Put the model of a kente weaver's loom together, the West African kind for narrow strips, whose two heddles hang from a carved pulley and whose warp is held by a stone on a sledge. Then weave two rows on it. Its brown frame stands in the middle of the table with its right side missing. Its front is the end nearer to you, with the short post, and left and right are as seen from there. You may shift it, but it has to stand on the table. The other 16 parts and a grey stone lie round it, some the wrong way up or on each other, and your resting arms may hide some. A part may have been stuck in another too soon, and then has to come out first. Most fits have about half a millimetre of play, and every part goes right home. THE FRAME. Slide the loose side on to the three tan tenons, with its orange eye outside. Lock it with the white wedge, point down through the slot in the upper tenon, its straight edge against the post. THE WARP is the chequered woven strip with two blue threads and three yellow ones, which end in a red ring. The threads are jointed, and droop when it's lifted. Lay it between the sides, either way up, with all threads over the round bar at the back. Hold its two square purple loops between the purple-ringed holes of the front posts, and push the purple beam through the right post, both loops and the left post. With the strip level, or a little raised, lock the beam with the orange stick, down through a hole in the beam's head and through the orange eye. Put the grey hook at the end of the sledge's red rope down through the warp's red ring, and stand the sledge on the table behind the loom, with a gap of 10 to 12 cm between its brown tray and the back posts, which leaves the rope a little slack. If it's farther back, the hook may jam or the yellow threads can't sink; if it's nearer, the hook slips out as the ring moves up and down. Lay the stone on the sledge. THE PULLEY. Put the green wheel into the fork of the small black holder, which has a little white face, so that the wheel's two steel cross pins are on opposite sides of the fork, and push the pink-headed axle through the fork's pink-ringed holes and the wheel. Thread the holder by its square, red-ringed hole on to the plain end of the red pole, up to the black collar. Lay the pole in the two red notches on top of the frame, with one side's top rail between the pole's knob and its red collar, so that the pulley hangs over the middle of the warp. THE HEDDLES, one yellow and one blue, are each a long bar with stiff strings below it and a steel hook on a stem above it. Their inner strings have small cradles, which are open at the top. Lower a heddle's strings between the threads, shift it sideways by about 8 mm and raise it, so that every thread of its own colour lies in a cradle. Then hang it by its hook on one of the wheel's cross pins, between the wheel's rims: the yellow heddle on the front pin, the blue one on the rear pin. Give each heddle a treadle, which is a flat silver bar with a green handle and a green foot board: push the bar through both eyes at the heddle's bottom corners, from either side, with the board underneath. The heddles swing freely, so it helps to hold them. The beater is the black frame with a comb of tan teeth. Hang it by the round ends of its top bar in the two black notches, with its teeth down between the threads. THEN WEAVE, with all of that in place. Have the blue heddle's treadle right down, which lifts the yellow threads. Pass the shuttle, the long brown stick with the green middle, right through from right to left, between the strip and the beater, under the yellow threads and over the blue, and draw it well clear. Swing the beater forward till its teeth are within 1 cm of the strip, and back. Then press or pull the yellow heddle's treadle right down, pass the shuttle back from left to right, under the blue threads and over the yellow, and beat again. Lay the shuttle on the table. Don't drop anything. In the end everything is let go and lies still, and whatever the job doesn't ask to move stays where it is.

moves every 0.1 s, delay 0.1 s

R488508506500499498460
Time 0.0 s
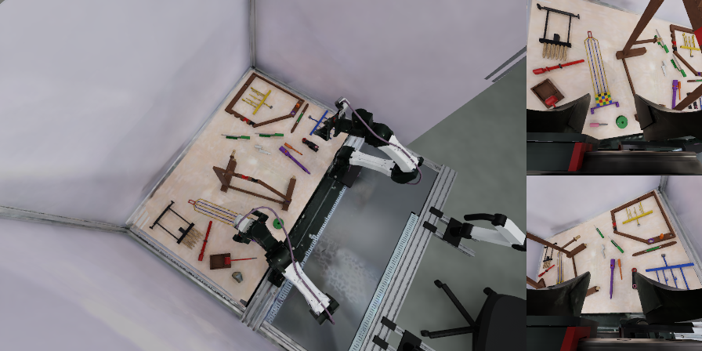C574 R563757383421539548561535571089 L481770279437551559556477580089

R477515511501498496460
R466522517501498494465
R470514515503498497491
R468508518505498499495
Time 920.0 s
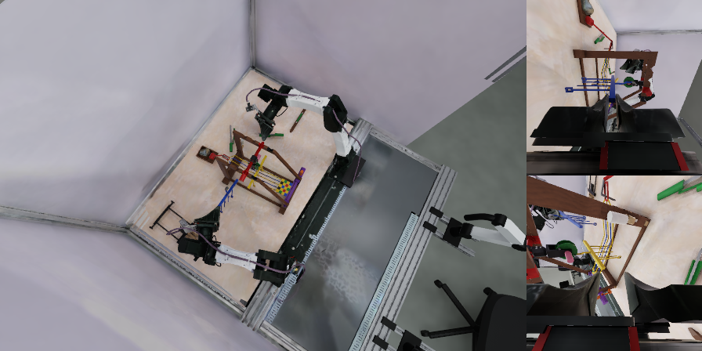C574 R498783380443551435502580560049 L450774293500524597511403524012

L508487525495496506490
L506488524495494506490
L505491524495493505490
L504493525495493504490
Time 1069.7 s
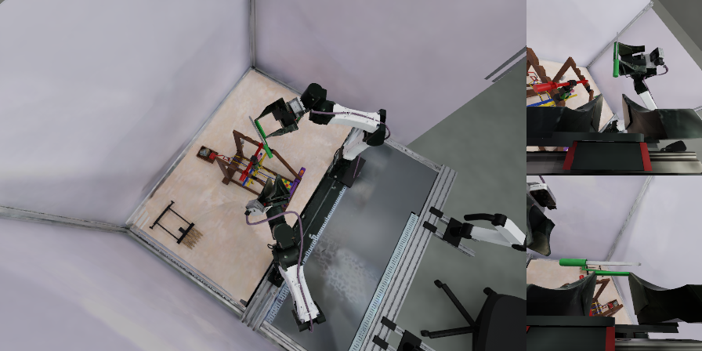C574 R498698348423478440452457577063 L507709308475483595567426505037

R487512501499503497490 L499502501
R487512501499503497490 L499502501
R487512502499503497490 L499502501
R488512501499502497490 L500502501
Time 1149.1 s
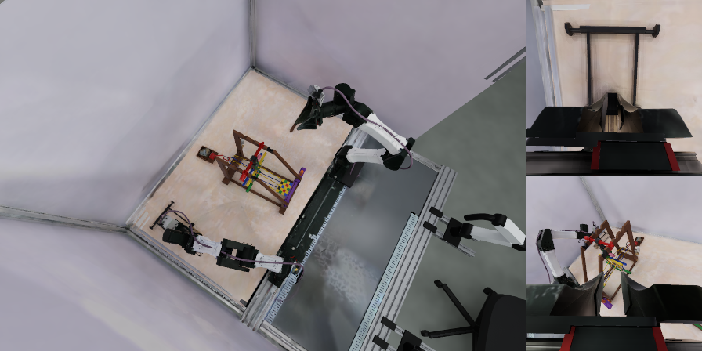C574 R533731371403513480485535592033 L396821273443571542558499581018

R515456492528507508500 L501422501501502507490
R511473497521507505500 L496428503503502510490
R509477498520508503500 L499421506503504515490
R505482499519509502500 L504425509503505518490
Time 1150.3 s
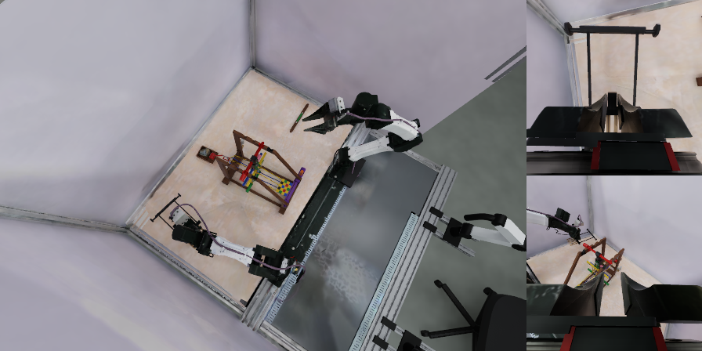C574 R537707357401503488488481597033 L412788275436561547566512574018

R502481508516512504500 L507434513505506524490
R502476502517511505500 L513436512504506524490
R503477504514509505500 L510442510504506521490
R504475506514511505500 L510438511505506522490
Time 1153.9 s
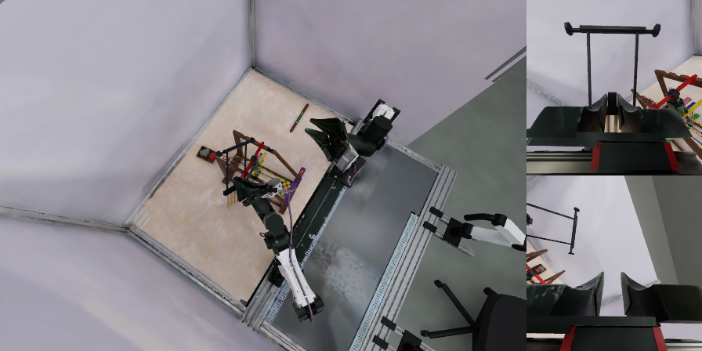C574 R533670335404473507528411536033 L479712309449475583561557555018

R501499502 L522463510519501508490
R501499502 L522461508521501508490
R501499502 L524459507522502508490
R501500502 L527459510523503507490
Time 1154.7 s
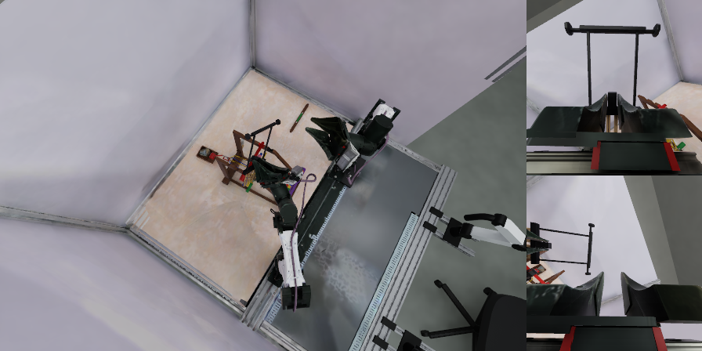C574 R534669336404473507528411536033 L496707325461456581561553559018

L509469494515501503490
L509470494514501503490
L508472494513501503490
R499501498 L509473496513502502490
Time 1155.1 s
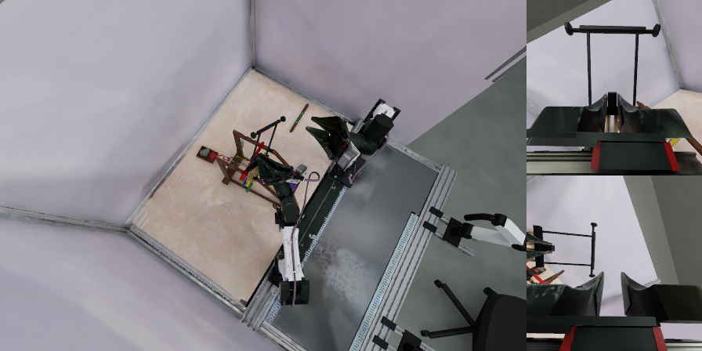C574 R534669336404472507528411537033 L499705326463450578560551562018

R499501498 L509474496512502502490
R499501498 L509473496512502502490
R499501498 L509472495513502502490
R499501499 L507472494512502502490
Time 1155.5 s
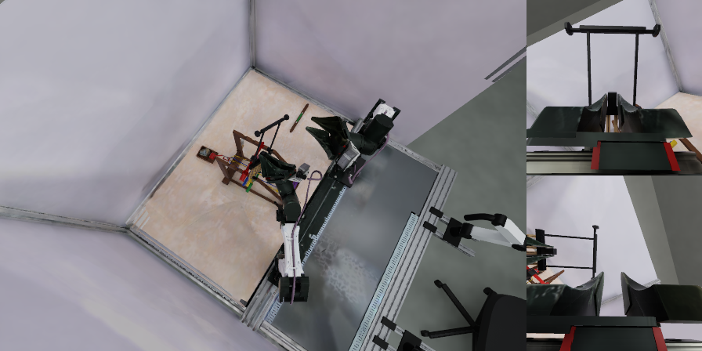C574 R534669336404472507528411536033 L501704328464448577560550562018

R499501499 L504472492511502502490
L502472490511501501490
L502471490511501501490
L502472490511501501490
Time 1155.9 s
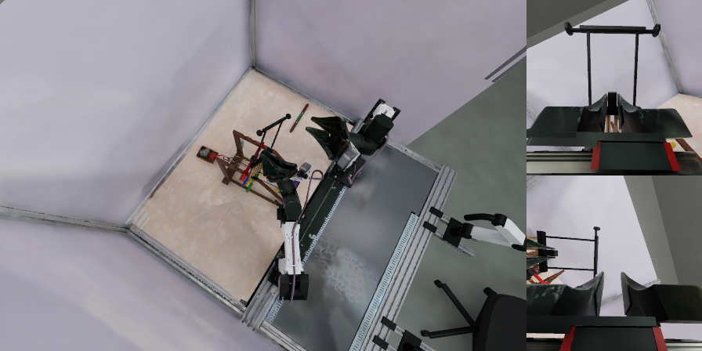C574 R534669336404473507528411536033 L502704329465446577560550562018

L502473491510501501490
L502473491510501501490
L502474491510502501490
L502474491510502501490
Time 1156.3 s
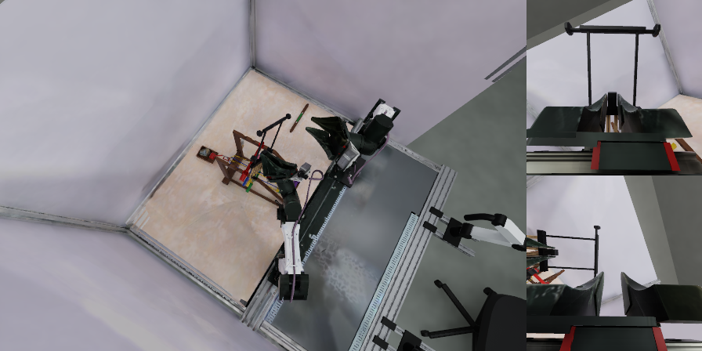C574 R534669336404473507528411536033 L502704329465446576560550563018

L502474491510502501490
L502474492509502501490
L502475492509502501490
L502476492509502501490
L503477493508502501490
L502478493508502501490
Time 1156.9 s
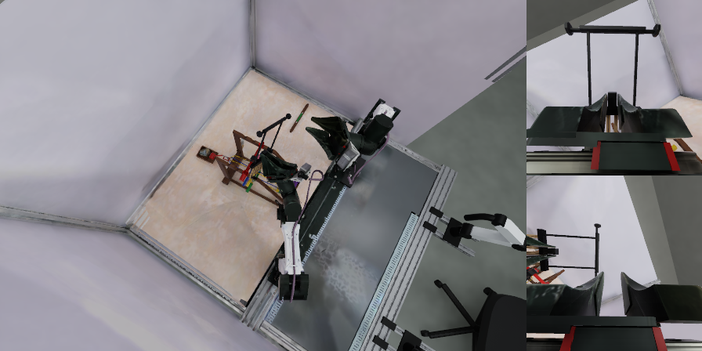C574 R534669336404473507528411536033 L502703328465445575560549564018

L502479494507502501490
L502479494507502501490
L503479494507502501490
L503479494507502501490
L502479494507502501490
L502479494507502501490
L502479494507502501490
L503479494507502501490
L503479494507502501490
L503481494507502501490
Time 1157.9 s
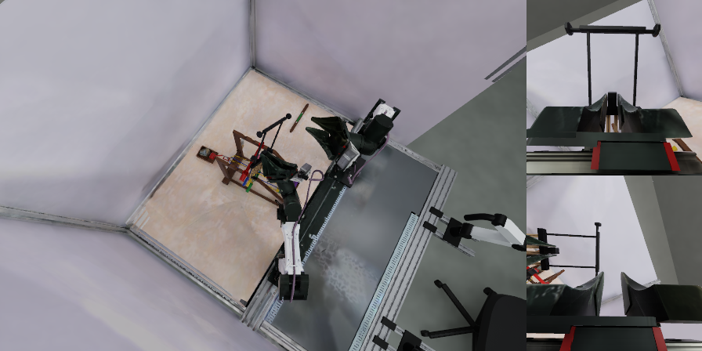C574 R534669336404473507528411536033 L502702328465444575560548564018

L502484496506502501490
L502486496505502501490
L502487497504502501490
L503487497504502501490
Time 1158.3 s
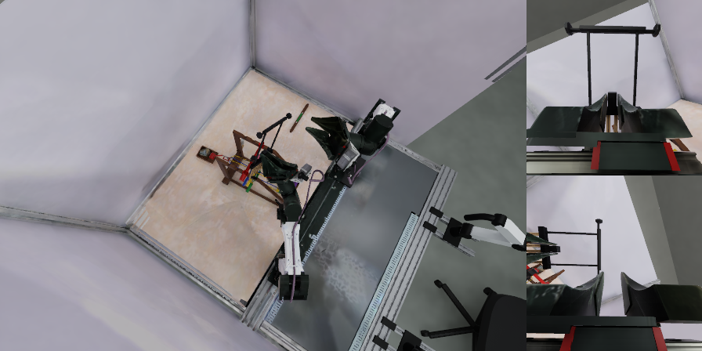C574 R534669336404473507528411536033 L502701327465442574560547565018

L503487497504502501490
L503487497504502501490
L502487497504501501490
L502487497504501501490
L502489497504501501490
L502492498503501501490
L502493499
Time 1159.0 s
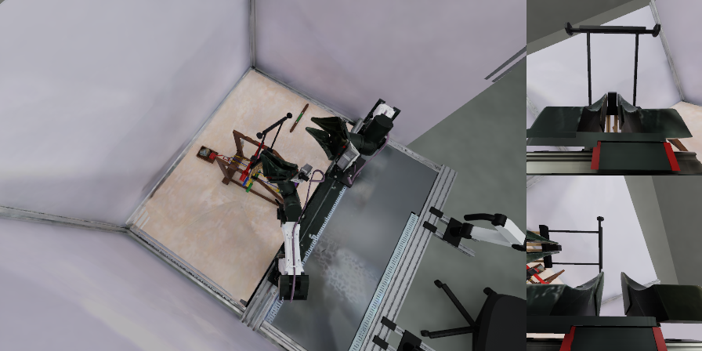C574 R534669336404473507528411536033 L502699327465441573560546566018

L502494500
L502494500
L502494499
L502493499
L502493499
L502493499
L502493499
L502493499
L502493499
L502494499
L501495499
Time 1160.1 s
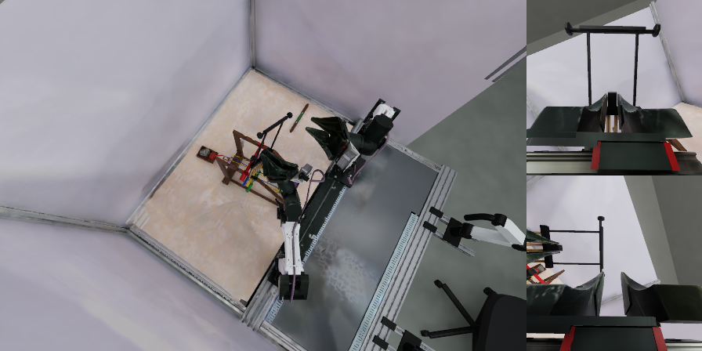C574 R534669336404473507528411536033 L503698327466440572560545566018

L501498499
hold
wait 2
R489500497
R477500495
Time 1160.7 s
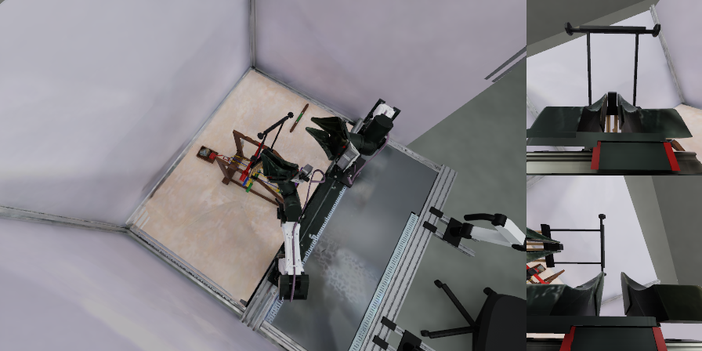C574 R534669336404473507528411536033 L503697327466439572560545566018

R467501493
R463502492
R465501491
R467499492498497501500
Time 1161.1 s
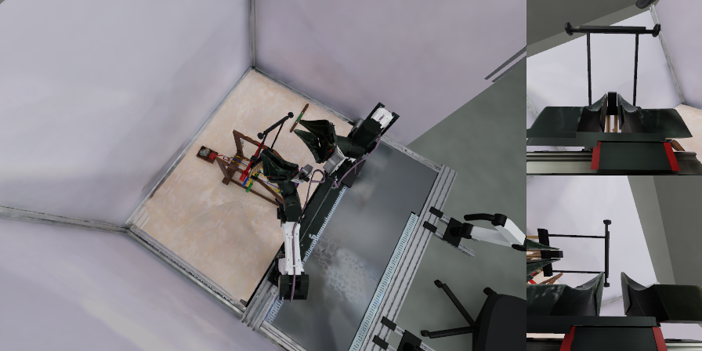C574 R523670334404474508528410533033 L503697327466439572560545566018

R470497494497498501500
R471496496497498501500
R474495498497498501500
R478494500497498501500
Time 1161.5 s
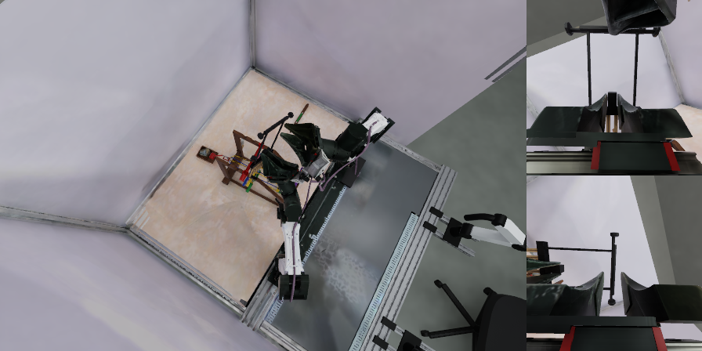C574 R513670331404474507527409532033 L503697327466439572560545566018

R487495502497499501500
R490494502496499501500
R491495503496499501500
R491494504496500501500
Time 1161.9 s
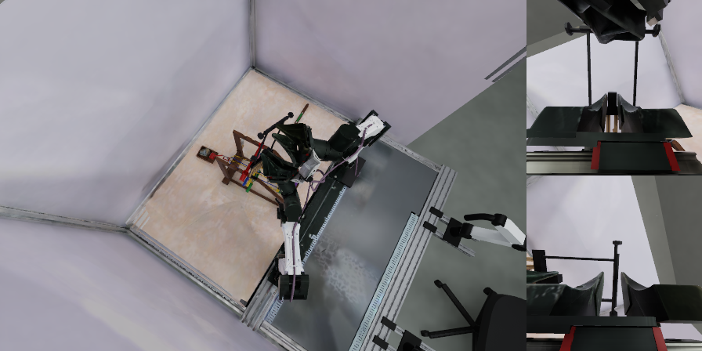C574 R507669331404474506527409533033 L503697327466439572560545566018

R493497504497500501500
R494498503
R494497504
R493495505497500501500
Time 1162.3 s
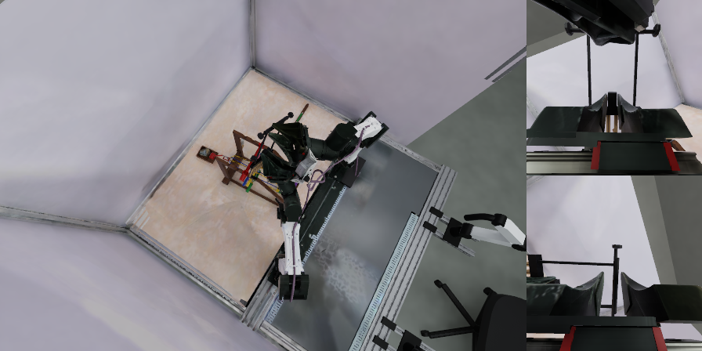C574 R505669331404474506527409533033 L503697327466439572560545566018

R492495505497500501500
R494496504497500501500
R497498503
R499498503497500500500
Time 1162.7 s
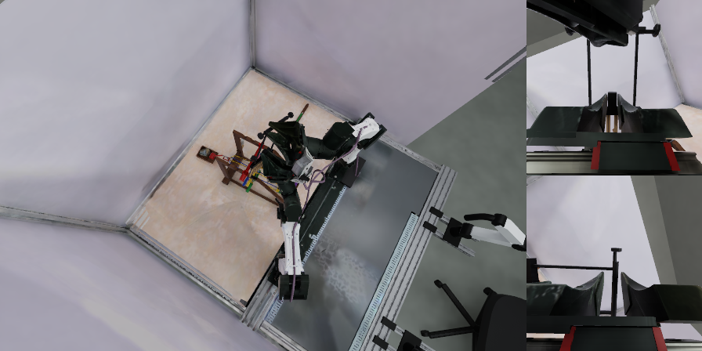C574 R502668331404474506527409533033 L503697327466439572560545566018

R501498504497500501500
R501497504497501501500
R501498504497501501500
R501498504497501501500
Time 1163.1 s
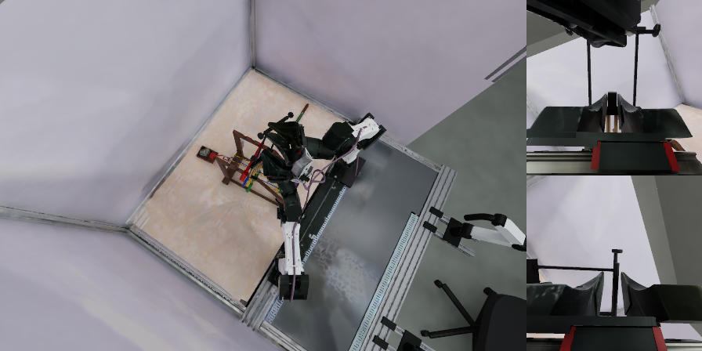C574 R502668331404474505526409533033 L503697327466439572560545566018

R501498504497501501500
R501498504497501501500
R501498504497501501500
R501498504497501501500
R501498504497501501500
R501498504497501501500
R501498504
R501499503
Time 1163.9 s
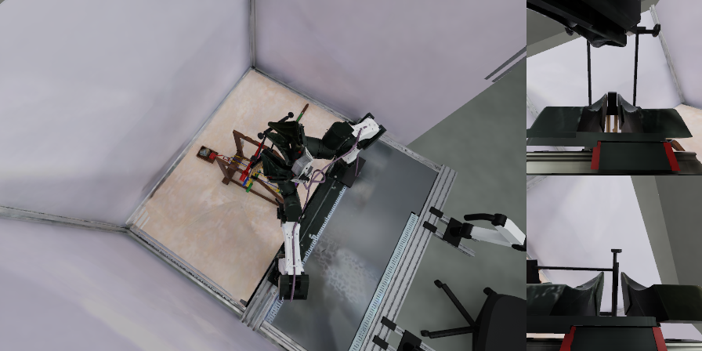C574 R502668331404474506526410535033 L503697327466439572560545566018

R501499503
R501499503
R501499502
R501499502
R501499502
R501499502
R501499502
R501499502
R501499502
R501499502
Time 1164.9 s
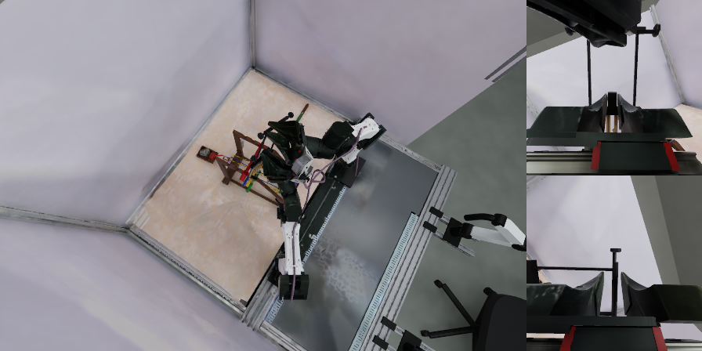C574 R502668332404474506527410535033 L503697327466439572560545566018

hold
hold
hold
hold
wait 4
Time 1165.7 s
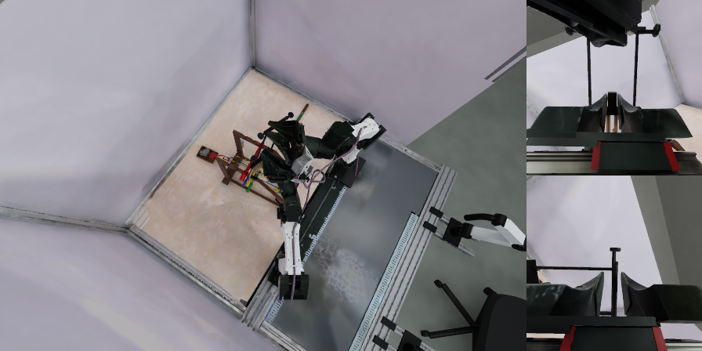C574 R502668332404474507527410535033 L503697327466439572560545566018

R501498501
R501497501
R501497501
R501498501
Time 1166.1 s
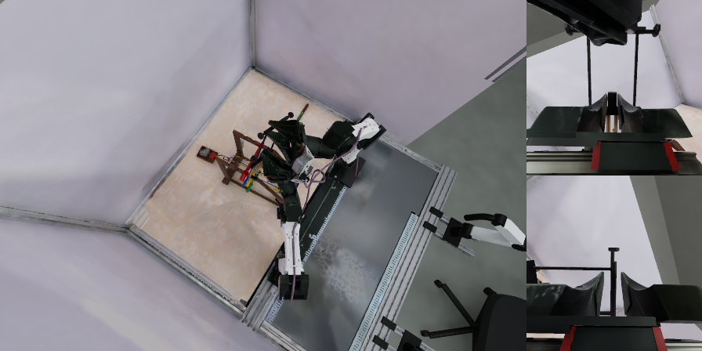C574 R503667332404473507528411536033 L503697327466439572560545566018

R499502499
R498504498
R498504498
R497504498
R497504498
R498504498
R498504498
R498504498
R498504498
R498504498
R497504498
R498504498
R498503498
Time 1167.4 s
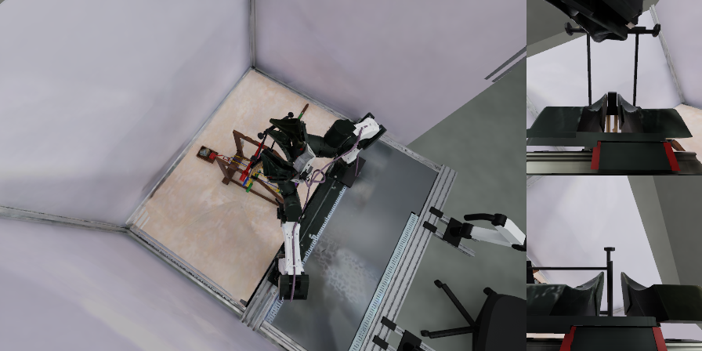C574 R503666333404472507528411536033 L503697327466439572560545566018

R499502499
R499502499
hold
R499502499
R499502499
hold
hold
R499502499
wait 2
R499501499501500499466
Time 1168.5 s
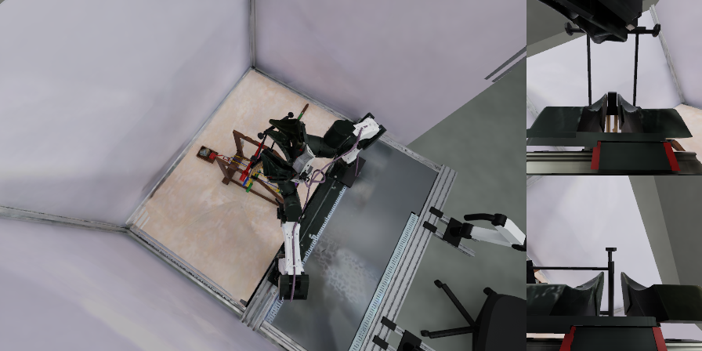C574 R503666333404473507528411536033 L503697327466439572560545566018

R499501499501500499466
R499501499501500500479
R500499500501500500489
R500499500501500500489
